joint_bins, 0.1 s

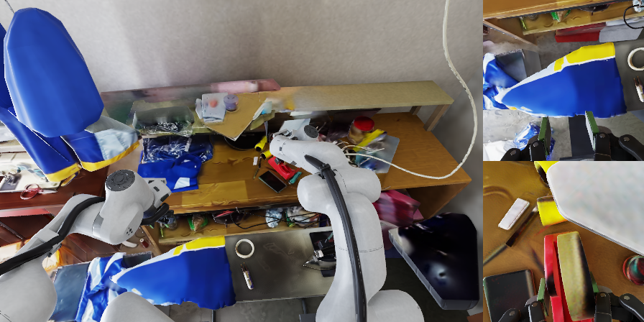R joints 6 48 -4 -87 33 153 -54, 792 -214 67, 35 22 -91, 53 -85 0, 50. L joints -35 -55 43 -161 41 120 -21, 348 321 257, 17 0 -99, 1 -100 1, 48. Camera -101 41 1079, 67 -3 -75, -6 -100 -1

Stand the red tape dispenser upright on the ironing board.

128 125 128 125 128 128 128 28 128 128 128 128 128 128 128 141
